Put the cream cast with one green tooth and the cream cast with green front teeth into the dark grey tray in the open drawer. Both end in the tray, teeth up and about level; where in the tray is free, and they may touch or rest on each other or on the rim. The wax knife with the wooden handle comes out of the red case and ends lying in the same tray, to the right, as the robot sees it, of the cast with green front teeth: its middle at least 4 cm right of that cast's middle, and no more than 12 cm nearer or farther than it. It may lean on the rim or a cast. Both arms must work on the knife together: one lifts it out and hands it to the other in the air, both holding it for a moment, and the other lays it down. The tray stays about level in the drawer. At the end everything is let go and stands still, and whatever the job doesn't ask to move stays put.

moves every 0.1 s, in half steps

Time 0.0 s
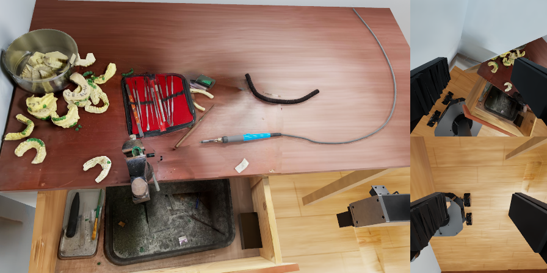C565 R601648269500600502600500506072e627629235 L380578266494582556575467557072e423570248

L515518507496508504500
L531536515492514505500
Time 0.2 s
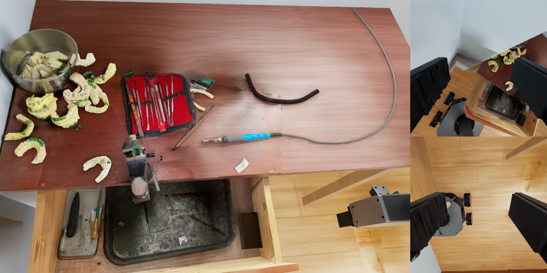C565 R601648269500600502600500505072e627629235 L383580268494583555578469555072e425573247

L552558524485524507500
L570576532479532510500e565564465
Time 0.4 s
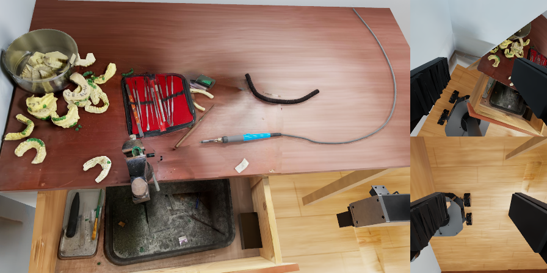C565 R601648269500600502600500505072e627629235 L389587271496586551584475548072e430579244

L576584532477534512500e566568459
L580586533479536512500
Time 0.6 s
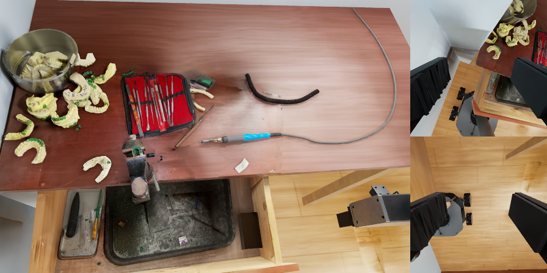C565 R601648269500600502600500505072e627629235 L398596275499590544591483537072e436587240

L575586534479536512500
L569588534477536514500
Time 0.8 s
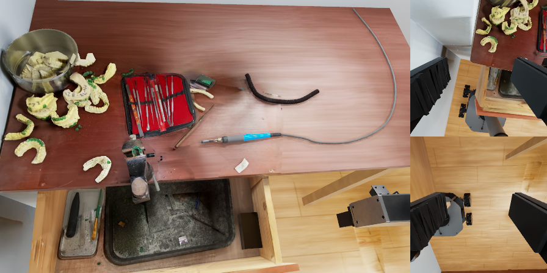C565 R601648269500600502600500505072e627629235 L407605279500593537596490525072e435597238

L561592537475538516500
L557592543473540516500
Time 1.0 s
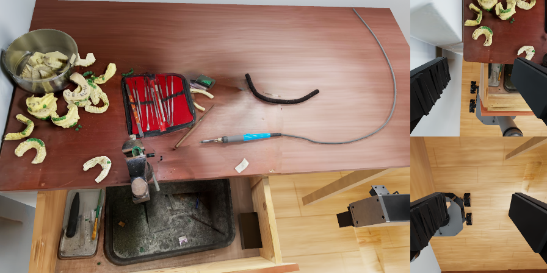C565 R601648269500600502600500505072e627629235 L414615284499596528599498510072e432605236

L546594548475538516495
L538596551477536514495
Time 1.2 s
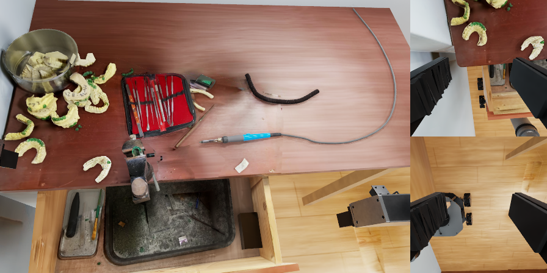C565 R601648269500600502600500505072e627629235 L420625290497598520600504495069e431608235

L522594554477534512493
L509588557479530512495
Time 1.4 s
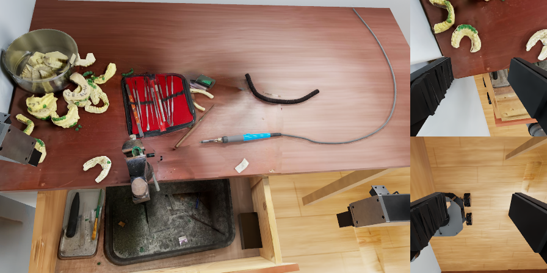C565 R601648269500600502600500505072e627629235 L423636296494599512598508481064e429609236

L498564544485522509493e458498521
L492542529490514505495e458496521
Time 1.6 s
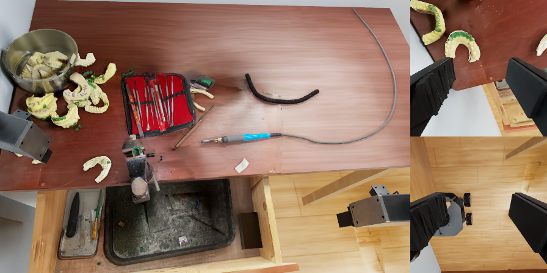C565 R601648269500600502600500505072e627629235 L423642300492599508596510472059e425609238

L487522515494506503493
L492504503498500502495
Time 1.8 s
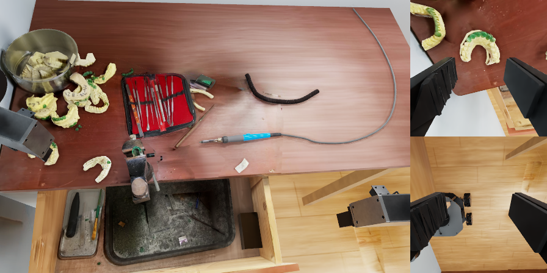C565 R601648269500600502600500505072e627629235 L422644302491599506595510471055e424608239

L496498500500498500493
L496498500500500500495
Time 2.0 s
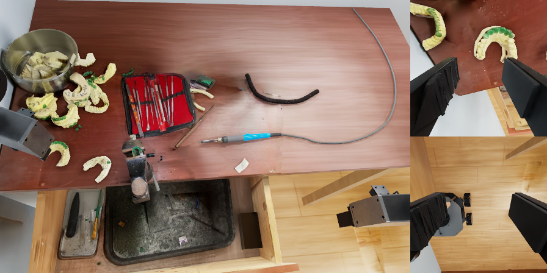C565 R601648269500600502600500505072e627629235 L422644302491599507595510471050e424608239

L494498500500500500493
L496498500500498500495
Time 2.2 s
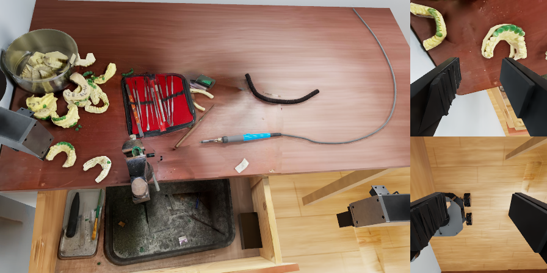C565 R601648269500600502600500505072e627629235 L422644302491599507595510471045e424608239

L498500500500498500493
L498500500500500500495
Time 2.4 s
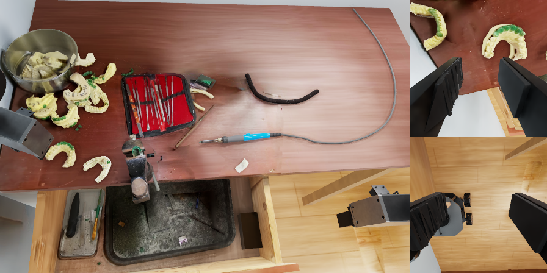C565 R601648269500600502600500505072e627629235 L422644302491599507595510471041e424608239

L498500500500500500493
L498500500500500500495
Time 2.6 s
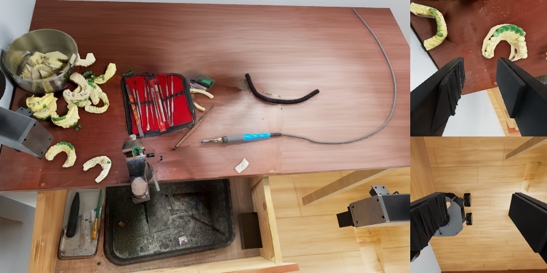C565 R601648269500600502600500505072e627629235 L422644302491599507595510471036e423608239

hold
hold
